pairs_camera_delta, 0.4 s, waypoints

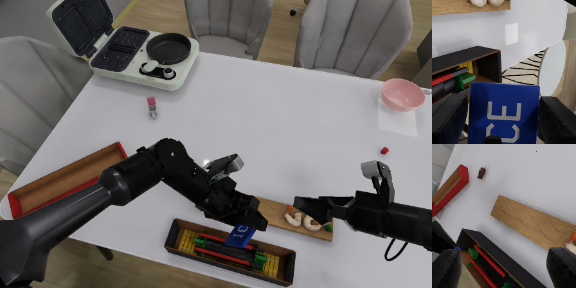R 193 115 529, -71 -8 70, 69 17 71, 69. L 58 150 519, 70 58 40, 60 -19 -78, 53. Camera 695, 0 -55 -83

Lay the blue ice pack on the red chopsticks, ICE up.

R: position x=+51 y=+22 z=+25 rotation rx=+15.7 ry=+12.0 rz=-23.7 grip=+1 | L: position x=-6 y=+17 z=+11 rotation rx=+24.2 ry=+7.4 rz=+20.7 grip=-5
